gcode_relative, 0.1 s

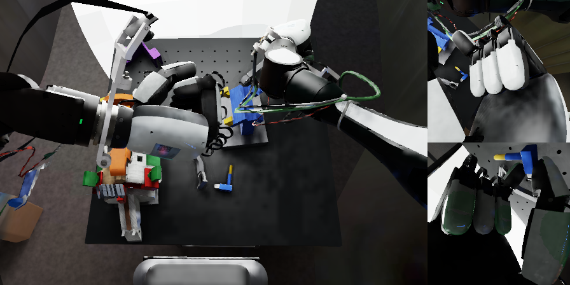R 580 -132 40, 3 18 -98, -97 24 2, 10, tips 40 89 66, 43 56 73, 23 76 1, 39 72 -12, 53 71 -25. L 414 34 285, 73 -20 -66, -47 -84 -27, 21, tips 33 -96 75, 36 -53 81, 15 -76 10, 30 -76 -4, 44 -76 -15. Camera 144 0 700, 39 3 -92, 2 -100 -3

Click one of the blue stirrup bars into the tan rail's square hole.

T1 G91 G1 X-3.1 Y4.1 Z8.0 A3.7 B0.6 C-1.1 S0.0
T2 G91 G1 X3.7 Y1.0 Z-1.6 A0.6 B-1.9 C0.0 S19.3
